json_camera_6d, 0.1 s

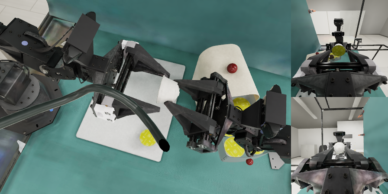R 53 -6 433, -83 -44 -34, 28 -86 43, 41. L 24 -12 436, 96 26 -10, -28 86 -43, 66. Camera 737, 0 -45 -89
{"right": {"position": [0.053, -0.006, 0.433], "rotation": [0.478, -0.268, -0.836, 0.275, -0.858, 0.433], "gripper": 0.041}, "left": {"position": [0.024, -0.012, 0.436], "rotation": [0.026, -0.443, -0.896, -0.280, 0.857, -0.432], "gripper": 0.066}}

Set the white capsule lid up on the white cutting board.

{"right": {"position": [0.053, -0.006, 0.433], "rotation": [0.478, -0.266, -0.837, 0.275, -0.859, 0.431], "gripper": 0.031}, "left": {"position": [0.025, -0.013, 0.436], "rotation": [0.025, -0.443, -0.896, -0.279, 0.858, -0.432], "gripper": 0.064}}
